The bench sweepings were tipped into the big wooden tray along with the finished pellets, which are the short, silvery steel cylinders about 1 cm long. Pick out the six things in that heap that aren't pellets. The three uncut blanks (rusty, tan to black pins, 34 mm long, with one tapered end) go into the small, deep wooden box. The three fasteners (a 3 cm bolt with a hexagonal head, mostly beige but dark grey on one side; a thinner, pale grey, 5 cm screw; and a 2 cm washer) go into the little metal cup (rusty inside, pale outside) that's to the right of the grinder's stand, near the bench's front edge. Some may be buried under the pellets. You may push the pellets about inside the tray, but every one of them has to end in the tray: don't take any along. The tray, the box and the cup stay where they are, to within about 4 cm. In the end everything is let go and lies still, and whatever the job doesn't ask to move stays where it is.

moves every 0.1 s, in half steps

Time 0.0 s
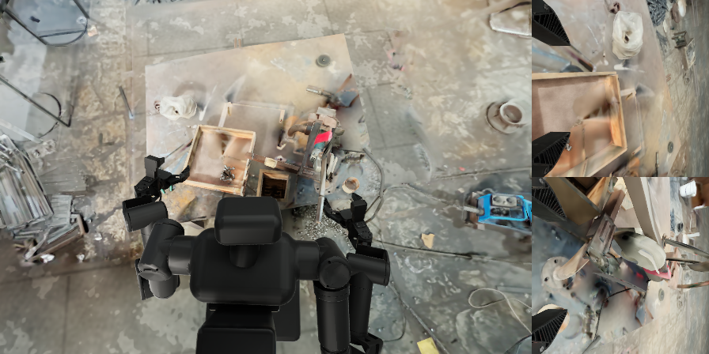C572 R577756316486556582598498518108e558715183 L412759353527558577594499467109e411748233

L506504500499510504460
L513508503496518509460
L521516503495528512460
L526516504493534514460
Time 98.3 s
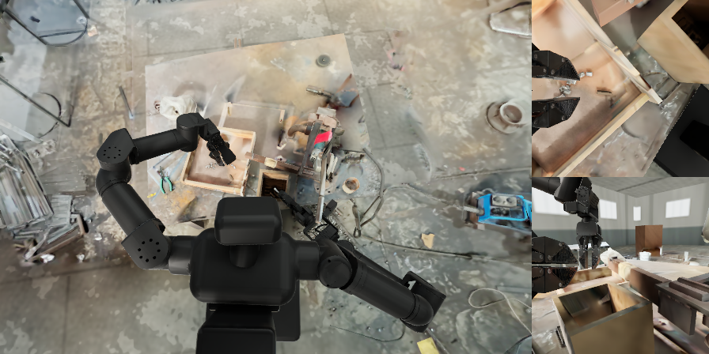C572 R518762317436525573517597481005e610700217 L457783359510598486421500438026e390685318

R549506458486498485495 L505514495
R557508450483498484495 L504516493502502501500
R539508465489498488495 L503512495
R547510475486500487495 L502512493502502501500
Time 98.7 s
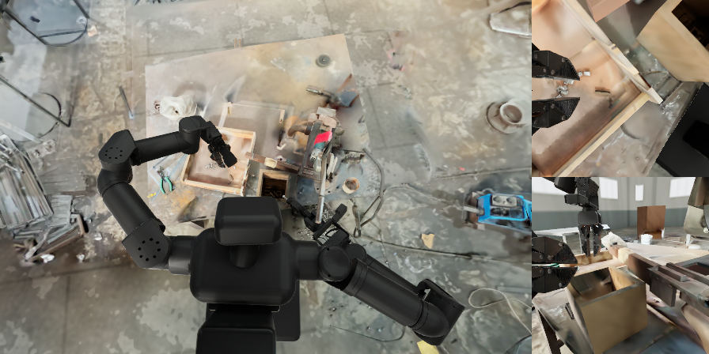C572 R528764309438539568527592472005e611685212 L458785358509599488421500439026e390687318

R560508476483500484495 L503514495
R575508477483500482495 L502518491502502501500
R546504488491500488495 L501514496
R549508500491500488495 L502512493502502501500
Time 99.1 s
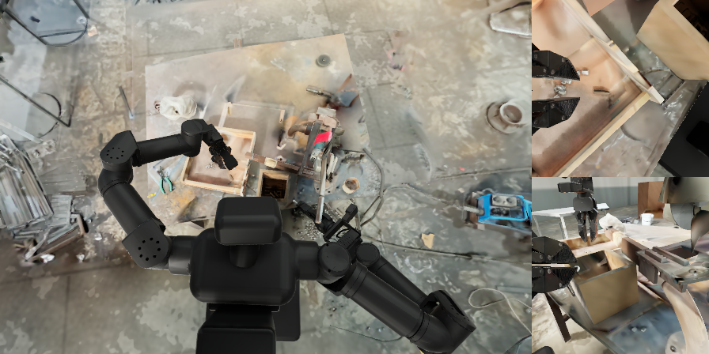C572 R539766306442551563535586463005e608677207 L458788358508599490420500440026e390688318

R562512500486498485495 L503514495503504503500
R580512504485498481495 L504518491
R552506503491500488495 L502512493
R550508510491500488495 L500514494502502501500
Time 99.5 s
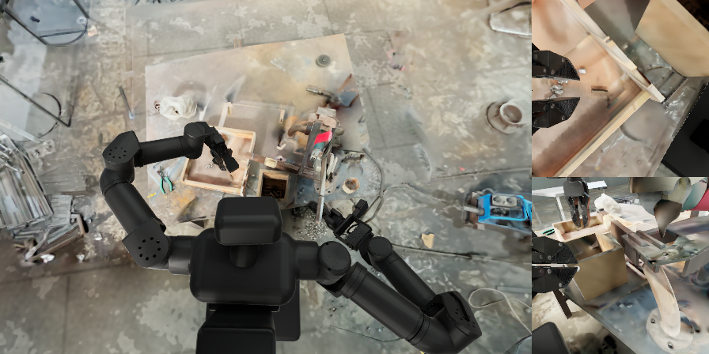C572 R551768306447562557544578455005e608673207 L459790357506599491419500441026e391689318

R561514511486498485495 L503516495
R575512520485498483495 L504518491502502501500
R549506514491498490495 L503512495
R547508515491498488495 L504512493502502501500
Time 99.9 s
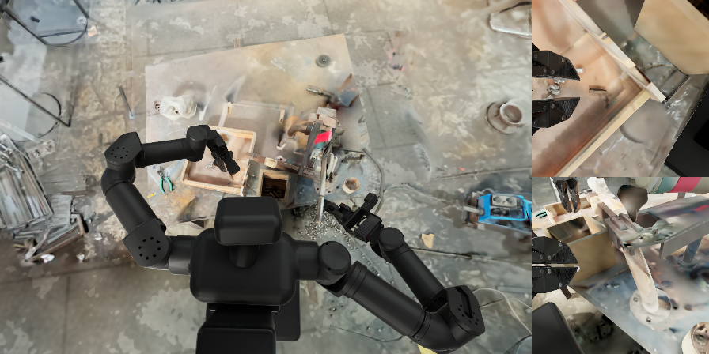C572 R561770308452571552550571450005e609673210 L459793356506600492419500442026e391689318

R559514514486498485495 L503516495504502501500
R571512521485498483495 L504518491502504501500
R547508515491500490495 L502512493
R546510517491498488495 L503512495502502501500
